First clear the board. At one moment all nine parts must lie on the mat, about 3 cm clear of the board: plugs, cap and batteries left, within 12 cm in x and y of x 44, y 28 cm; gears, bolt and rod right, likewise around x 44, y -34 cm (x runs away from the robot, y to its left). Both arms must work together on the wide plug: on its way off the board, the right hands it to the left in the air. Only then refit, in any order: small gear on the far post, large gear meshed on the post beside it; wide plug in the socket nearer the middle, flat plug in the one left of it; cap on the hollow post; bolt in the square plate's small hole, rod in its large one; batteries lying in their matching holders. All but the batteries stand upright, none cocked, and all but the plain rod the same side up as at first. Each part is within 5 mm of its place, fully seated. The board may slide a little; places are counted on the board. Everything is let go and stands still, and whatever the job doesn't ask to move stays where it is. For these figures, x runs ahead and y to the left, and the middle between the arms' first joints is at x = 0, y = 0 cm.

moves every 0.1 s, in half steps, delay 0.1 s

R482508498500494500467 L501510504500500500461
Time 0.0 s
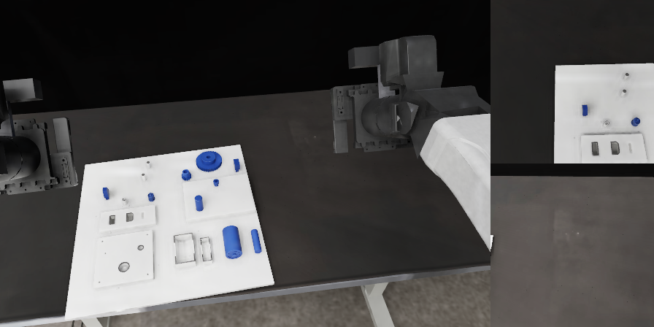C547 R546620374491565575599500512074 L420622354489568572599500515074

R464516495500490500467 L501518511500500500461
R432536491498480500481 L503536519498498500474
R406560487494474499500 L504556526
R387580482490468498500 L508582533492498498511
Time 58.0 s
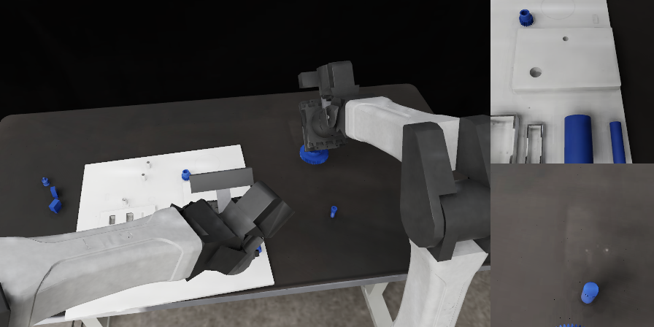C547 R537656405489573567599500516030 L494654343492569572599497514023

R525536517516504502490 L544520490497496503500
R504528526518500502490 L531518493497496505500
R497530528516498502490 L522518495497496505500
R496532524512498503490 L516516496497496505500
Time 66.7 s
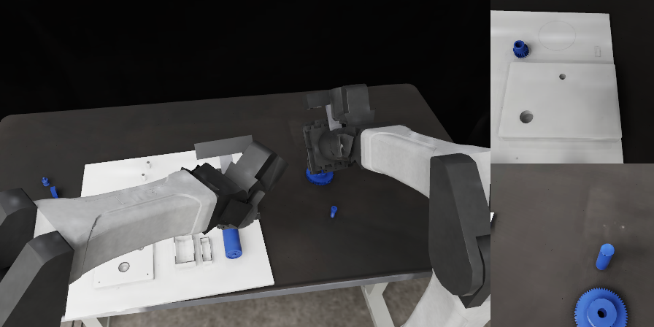C547 R535655393479570569596500529034 L491654360488569571598498519011

R423500503500490500500 L420492488501506502490
R439500503502492500500 L441486495502506500490
R441498504502494500500 L444484500505506497490
R439498503502494500500 L442484500505508497490
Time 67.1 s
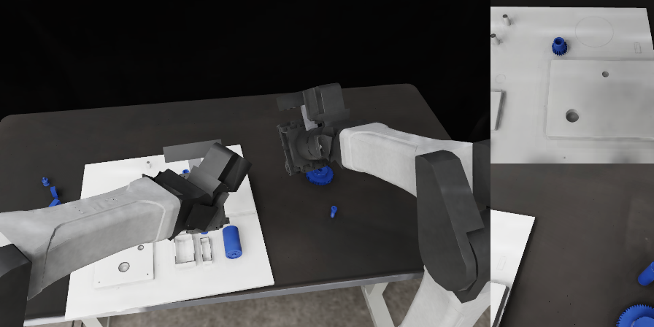C547 R523655392472570566593501538034 L478655359486571569598501520011

R426498506502492500500 L425490493504508499490
R439498505502494500500 L443488496504506499490
R437498503502494500500 L447488499504508499490
R437498505500494500500 L445490498504508499490
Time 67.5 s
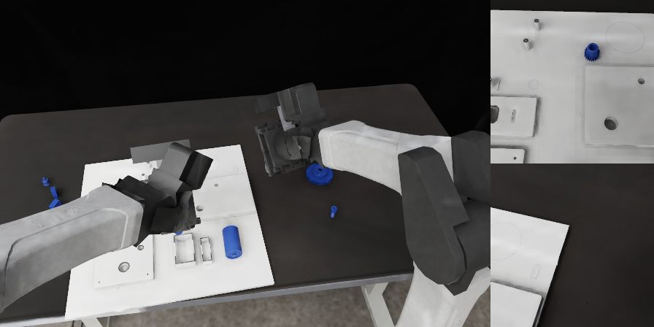C547 R512655392468569564590501544034 L466655358485570569598500521011

R424500506500492500500 L429492494504508501490
R442500502 L443492498504506501490
R439504495499494498500 L447490499504508501490
R439506495499494498500 L442490500504510501490
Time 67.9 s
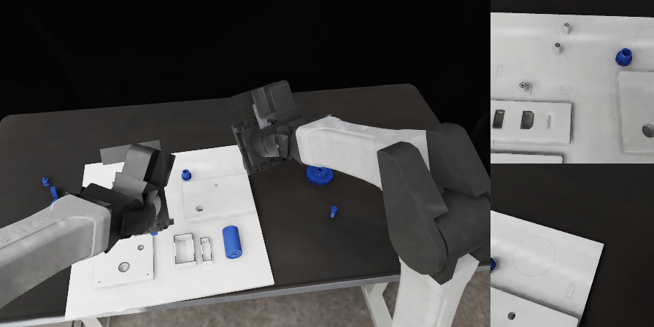C547 R501654393463568563586501550034 L455655358485570569598500521011

R428506498499490498500 L429494494504510501490
R446508494497494497500 L443492496504508501490
R444508492497492497500 L447492497504510501490
R444510494495492497500 L445492498504512501490
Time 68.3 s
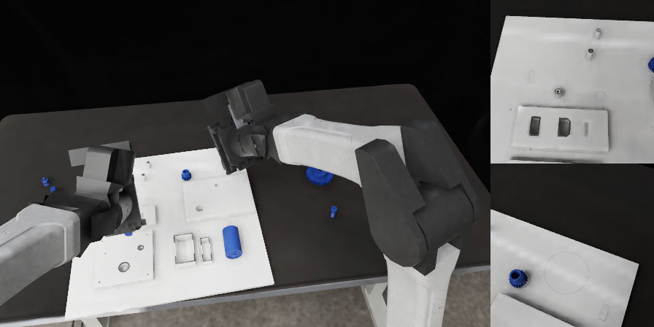C547 R489654393458567561583501556034 L443655357484570570598500522011

R431510495495490497500 L431494495503512503490
R446510493495494497500 L446494494503508503490
R458516485495494495500 L450494495503510503490
R471524484493496494500 L447494497503512503490
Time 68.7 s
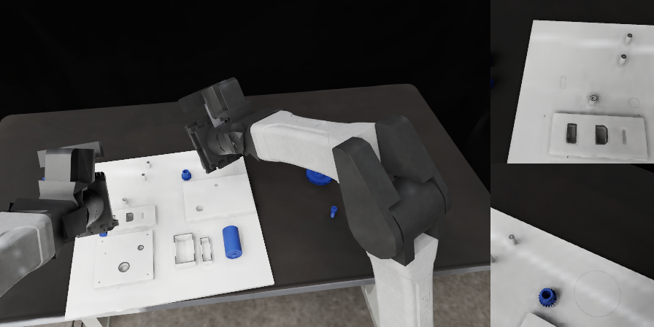C547 R478653393454567558579501562034 L431655357484570569597500523011

R469528486492496492500 L431496497503512503490
R478524488493498494500 L445494496503508503490
R489518487493500494500 L451494500503512503490
R502512490495502495500 L448494503503512503490
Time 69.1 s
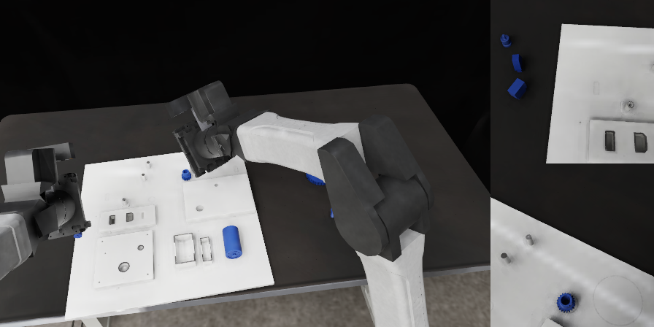C547 R473656392453568555577501564034 L420655356483570569597500523011

R505510495495504495500 L432494508503512503490
R505508497497504497500 L440494508503508505490
R505510497497504497500 L450510508501512502490
R505510497 L454520509501512502490
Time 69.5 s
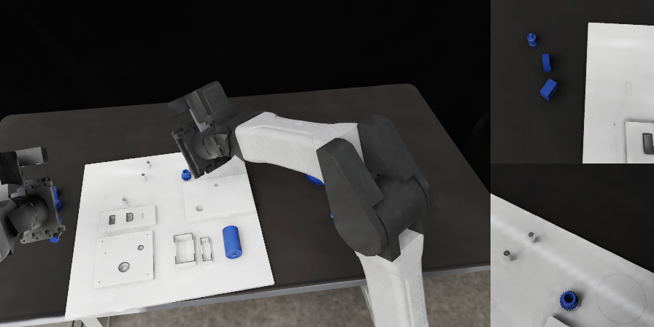C547 R473656392453569555577501564034 L409656355483571568597500523011

R505510497 L445534507502512500490
R503506497 L451530504501508502490
L474536506503510503490
L494542509503510503490
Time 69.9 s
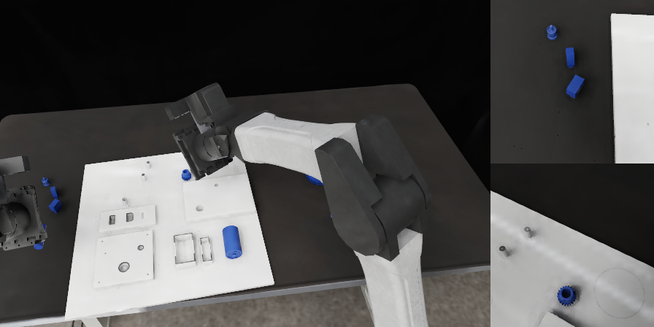C547 R474657391455571555578501563034 L400661354484572568597500523011

L502548507501510502490
L503546505501508502490
L500534506503506503490
L498516508505504503490
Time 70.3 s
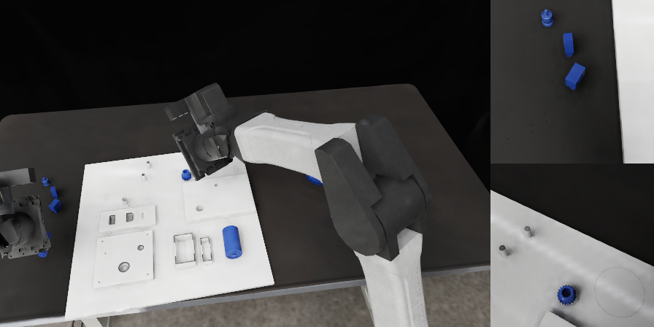C547 R474657391455571555578501563034 L400669354487573567598499520011

L498512508505504503490
L499512506503504503490
L501520502
L502524500
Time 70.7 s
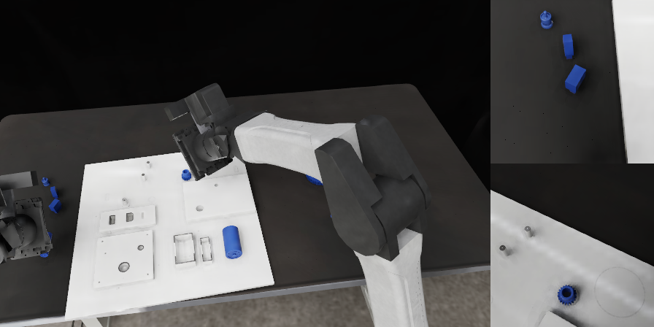C547 R474657391455571555578501563034 L399671355487571569598500519011

L502526499
L502522499
L502514499
L502508500
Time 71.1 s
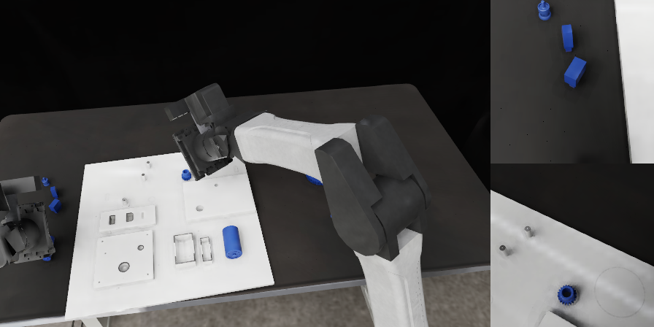C547 R474657391455571555578501563034 L399674355487572568598500519011

L502504500
L502504500
L502506499
L503506497
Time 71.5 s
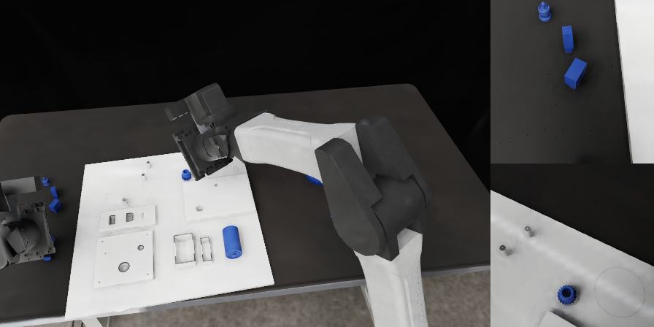C547 R474657391455571555578501563034 L399674356487571569598500519011

L503506497
L503506497
hold
hold
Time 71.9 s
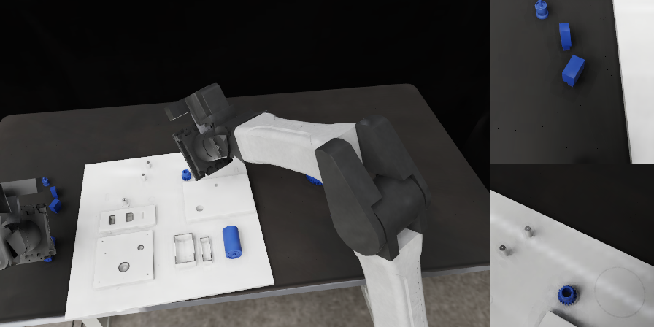C547 R474657391455571555578501563034 L399675355487571569598500518011

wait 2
R482496520502500500500 L500500500500500500522
R465494539503500503500 L500500500500500500522
R448506559 L500500500500500500521
R443526562
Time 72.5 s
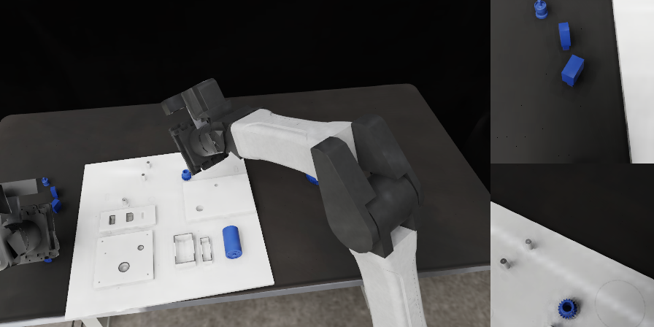C547 R470655395453568556578501563034 L399675355487571569598500518033

R455544548
R472564528493498494500 L502470492504500501500
R486574513492500492500 L502442484508500502500
R495562505493500494500 L502438484507500504500
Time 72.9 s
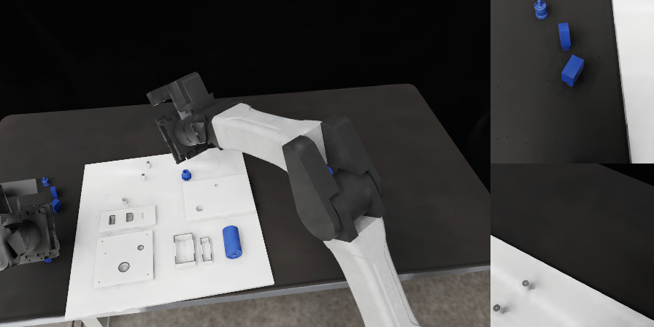C547 R462659404452567557577501564034 L400674355487571570598500518033

R497552503495500495500 L518428480505500503500
R500542500 L536434472
R502540500 L546436464
R502542500 L564446467495500497500
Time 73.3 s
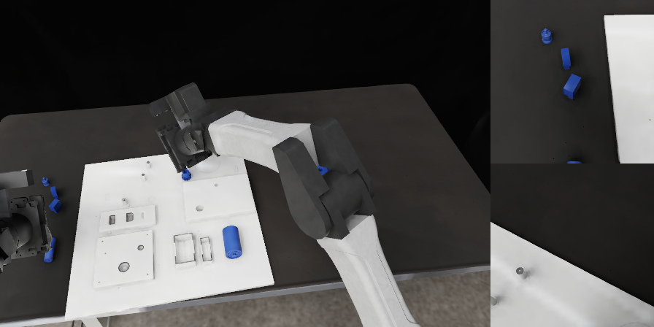C547 R462665404454569555577501564034 L401663353486566574599502517033

R505546497497500497500 L577462472493496494500
R504540499 L585474472492494492500
R502536499 L563488473491492494500
R504534499 L556482475493488494500
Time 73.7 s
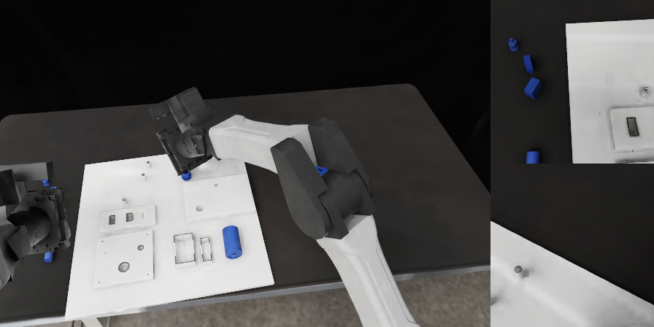C547 R462667404453569555577501564034 L414656351490566574599501512033

R505534497 L553478478495486495500
R505534497 L558474482497488497500
R505536495495500495500 L551470486499488496500
R505534495495500495500 L529470491500486498500
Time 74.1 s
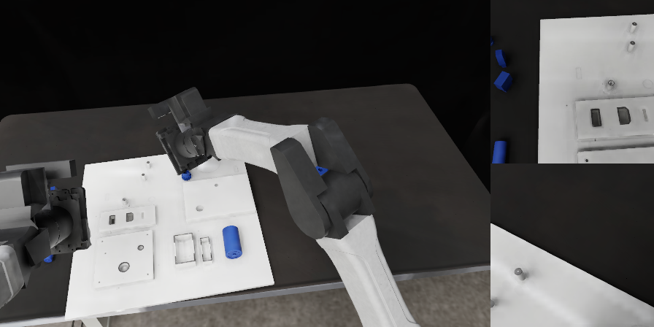C547 R462667404453569556577501564034 L424654349492567573599500511033

R505532495495500497500 L519476490499486498500
R505520497 L517480492498488500500
R502506499 L518484492498490500500
R501496504 L517486492498490500500
